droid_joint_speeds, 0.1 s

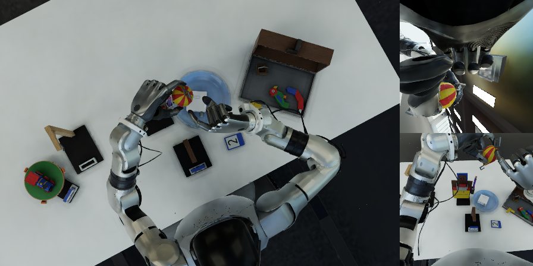R joints -28 -71 39 -26 -71 25 -42, 305 -81 322, 89 46 -4, 28 -61 -74, 63, tips -12 -54 139, -13 -132 135, 5 -76 88, 19 -80 86, 30 -85 75. L joints -59 24 -16 3 5 16 -46, 342 -42 319, -21 -78 -59, 78 -49 39, 48, tips -6 67 137, -7 129 135, 7 79 84, 22 81 85, 36 82 77. Camera 183 -22 1339, 6 -3 -100, -40 -92 0

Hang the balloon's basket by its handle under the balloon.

[0.46, 0.59, 0.28, -0.20, -0.63, 0.72, 0.48, 0.21, 0.000, 0.000, 0.000, 0.000, 0.000, 0.000, 0.000, 0.000, 0.000, 0.000, 0.000, 0.000, 0.000, 0.000, 0.000, 0.00, 0.00, 0.00, 0.00, 0.00, 0.00, 0.00, 1.00, 0.000, 0.000, 0.000, 0.000, 0.000, 0.000, 0.000, 0.000, 0.000, 0.000, 0.000, 0.000, 0.000, 0.000, 0.000]
